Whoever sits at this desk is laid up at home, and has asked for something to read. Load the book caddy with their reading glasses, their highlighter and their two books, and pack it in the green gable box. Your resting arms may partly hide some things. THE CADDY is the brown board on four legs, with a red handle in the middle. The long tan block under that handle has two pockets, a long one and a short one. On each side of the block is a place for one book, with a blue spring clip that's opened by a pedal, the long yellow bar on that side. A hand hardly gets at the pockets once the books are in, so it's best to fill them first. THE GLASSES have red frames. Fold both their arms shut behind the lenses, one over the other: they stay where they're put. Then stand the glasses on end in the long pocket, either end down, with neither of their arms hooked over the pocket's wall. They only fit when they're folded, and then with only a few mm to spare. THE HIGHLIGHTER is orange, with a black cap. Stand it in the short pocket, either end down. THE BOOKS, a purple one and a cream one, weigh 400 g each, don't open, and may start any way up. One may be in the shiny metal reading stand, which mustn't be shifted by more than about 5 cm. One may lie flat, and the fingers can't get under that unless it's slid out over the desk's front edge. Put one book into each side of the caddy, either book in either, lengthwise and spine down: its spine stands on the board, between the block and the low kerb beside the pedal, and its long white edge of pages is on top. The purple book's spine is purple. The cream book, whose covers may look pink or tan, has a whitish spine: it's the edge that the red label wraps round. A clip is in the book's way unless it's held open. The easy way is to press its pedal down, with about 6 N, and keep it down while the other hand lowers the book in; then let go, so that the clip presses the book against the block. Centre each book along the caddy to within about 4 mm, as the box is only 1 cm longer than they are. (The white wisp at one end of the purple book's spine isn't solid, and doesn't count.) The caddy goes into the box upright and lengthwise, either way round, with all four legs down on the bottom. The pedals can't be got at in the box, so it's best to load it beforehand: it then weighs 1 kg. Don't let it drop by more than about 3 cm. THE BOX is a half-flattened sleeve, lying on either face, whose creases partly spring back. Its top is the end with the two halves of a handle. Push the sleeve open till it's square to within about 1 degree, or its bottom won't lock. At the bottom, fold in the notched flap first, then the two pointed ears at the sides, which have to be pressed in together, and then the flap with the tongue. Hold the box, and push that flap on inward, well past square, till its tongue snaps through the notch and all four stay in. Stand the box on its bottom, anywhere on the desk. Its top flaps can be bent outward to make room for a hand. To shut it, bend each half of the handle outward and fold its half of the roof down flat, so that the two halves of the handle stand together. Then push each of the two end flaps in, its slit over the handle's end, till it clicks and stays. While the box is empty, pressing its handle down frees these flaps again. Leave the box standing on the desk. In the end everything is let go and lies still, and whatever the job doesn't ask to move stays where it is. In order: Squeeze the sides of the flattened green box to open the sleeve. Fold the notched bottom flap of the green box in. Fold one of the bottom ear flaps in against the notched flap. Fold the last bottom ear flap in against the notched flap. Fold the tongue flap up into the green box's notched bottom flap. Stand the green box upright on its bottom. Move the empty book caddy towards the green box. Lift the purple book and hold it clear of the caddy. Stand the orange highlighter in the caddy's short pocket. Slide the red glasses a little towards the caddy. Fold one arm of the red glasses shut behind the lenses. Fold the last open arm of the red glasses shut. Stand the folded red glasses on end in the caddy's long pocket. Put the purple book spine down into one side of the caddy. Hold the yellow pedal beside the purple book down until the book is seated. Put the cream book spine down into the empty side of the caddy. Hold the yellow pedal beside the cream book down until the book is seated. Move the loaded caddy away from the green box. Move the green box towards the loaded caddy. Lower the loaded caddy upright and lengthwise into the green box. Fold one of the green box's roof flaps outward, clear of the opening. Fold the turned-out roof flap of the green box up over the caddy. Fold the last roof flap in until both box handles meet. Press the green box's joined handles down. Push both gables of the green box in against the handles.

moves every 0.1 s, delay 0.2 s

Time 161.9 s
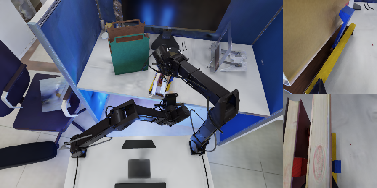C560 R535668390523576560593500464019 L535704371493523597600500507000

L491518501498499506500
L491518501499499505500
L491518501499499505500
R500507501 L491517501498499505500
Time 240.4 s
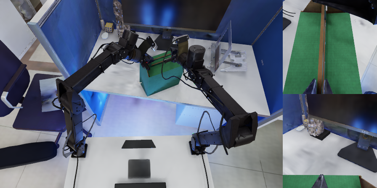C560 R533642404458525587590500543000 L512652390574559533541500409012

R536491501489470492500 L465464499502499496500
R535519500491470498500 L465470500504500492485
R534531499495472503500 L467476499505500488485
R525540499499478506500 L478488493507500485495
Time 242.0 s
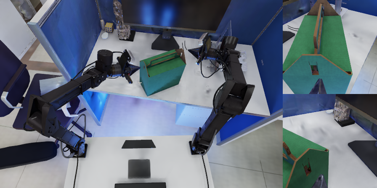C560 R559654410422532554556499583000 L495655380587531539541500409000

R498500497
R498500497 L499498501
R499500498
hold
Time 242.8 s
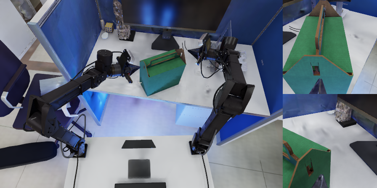C560 R559654410421531553555500583000 L495654380587530540542500409000

R487501494 L512500505
R484500494 L517500508
R485499496 L517499508
R487500498500501499500 L516498508
R486500498 L516498508
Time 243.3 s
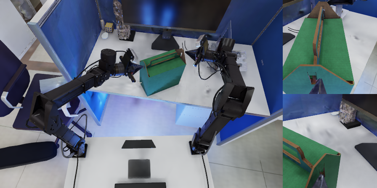C560 R554654407420530551554501584000 L499654381587530540542500409000

R486502498 L517499509
R486503497 L517500508
R492502499 L510500505
R497501502 L504500503
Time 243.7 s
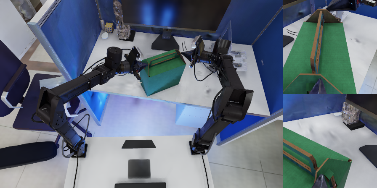C560 R549654405420531551554501584000 L505654384587531540542500409000

R510499507 L491498498
R518498509 L483497495
R521498509 L480496492
R512501505 L488498495
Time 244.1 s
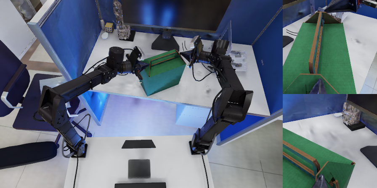C560 R548653405420531552554501584000 L505654384586531540542500409000

R509501504 L491501494
R509500504 L491502494
R510499504 L490500494
R509500504 L491499495
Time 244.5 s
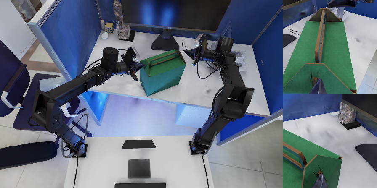C560 R554653407420531552555501584000 L500653383586530541543499410000

R508500504 L492500495
R507501504 L493501496
R507501503 L493501496
R506500503 L494501496
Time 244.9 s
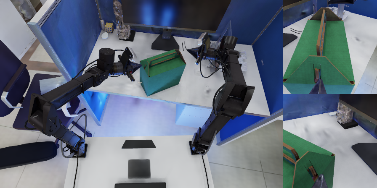C560 R557652409420531552555501584000 L497652381586530541543500410000

R504500502 L496501497
R502501501 L498501497
R501502501 L500501498
R500502501 L500501498
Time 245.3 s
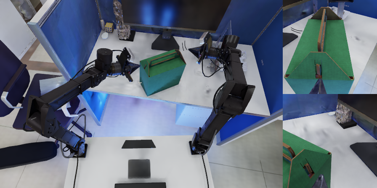C560 R559652409421531552555501583000 L495652381586530541543500410000

R500502501 L500501498
R500501501
R500501502
R501502502
R501502501
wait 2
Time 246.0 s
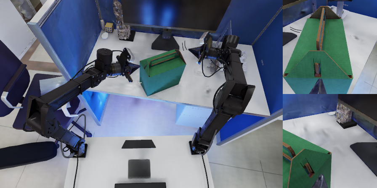C560 R559652409420531552555501584000 L495652380586530540542499409000

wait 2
R510497496499500500540 L488496492500500501540
R519492491499500499540 L476492484500500501540
R525489488499499499540 L470489479500501501540
R516493490499499500540 L479495485500501501540
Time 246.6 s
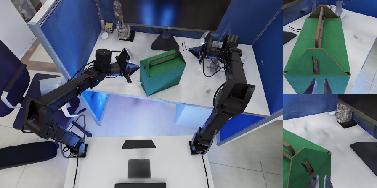C560 R561651409421531552555501584019 L492651378586530540542500409020

R515495489499499500540 L480497484499501501540
R516493489500499500530 L478497483499500501529
R517492489500499501514 L478495484499500500513
R513495491499499501505 L483497488
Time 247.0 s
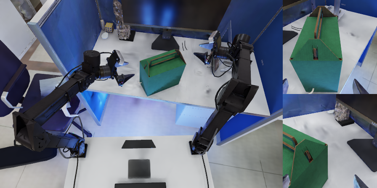C560 R569647406421532552555500584077 L483647371586530540542501409079

R509496493 L487500490
R507496493 L489500491
R506496494 L491500492
R506497495500500502500 L493501493
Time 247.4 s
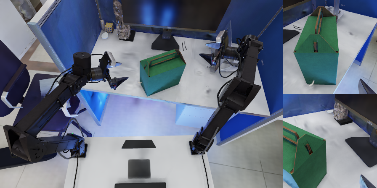C560 R575645403421533551555500584086 L477644366586530541542501409087

R504498496 L494501495
R504497497 L494501495
R504497497 L494501495
R504497497 L494501495
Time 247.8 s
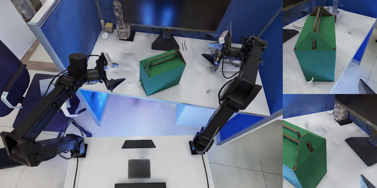C560 R577644402420532552554500584086 L474643364586530540542501409087

R502499497 L496502497
R500499498 L499503499
L500503500
L500503500
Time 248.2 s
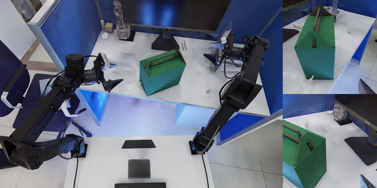C560 R579643401420532552554500584086 L472643363587530540542501409087

L500503500
L501503500
L501503500
L500503500
L500503500
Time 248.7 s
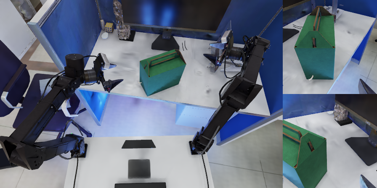C560 R579643401420531551554501584086 L472643362587530540542501409087

L500502500
L501502500
L501503500
L500502501
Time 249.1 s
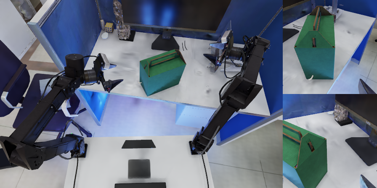C560 R579643401420531551554501584086 L472643362587530540542501409087

L500502501
L500503500
L501502500
L501502500
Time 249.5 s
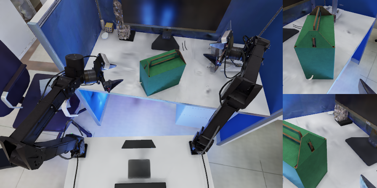C560 R579643401420531551554501584086 L472643362587530540542501409087

L500502501
L500503501
L500502500
L501502500
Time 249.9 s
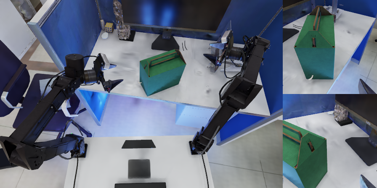C560 R579643401420531551554501584086 L472643362587530540542501409087

L501502500
L500502501
L500502501
L501502500
L501502500
L500502501
L500502501
L500502501
L501502500
L501502500
L500502501
L500502501
L501502500
L501502500
L500502501
done
